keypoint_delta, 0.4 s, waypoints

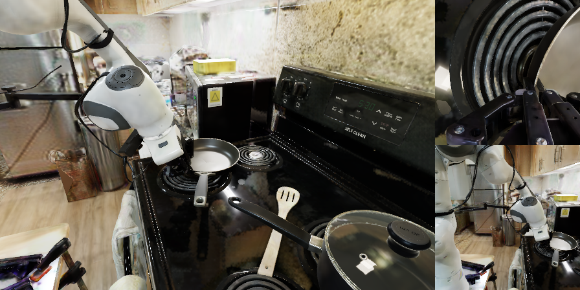R -85 377 600, 25 86 44, 40 -51 76, 5. Camera 477, 0 44 90, 100 0 0

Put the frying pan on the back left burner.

R492462497504496508501499500
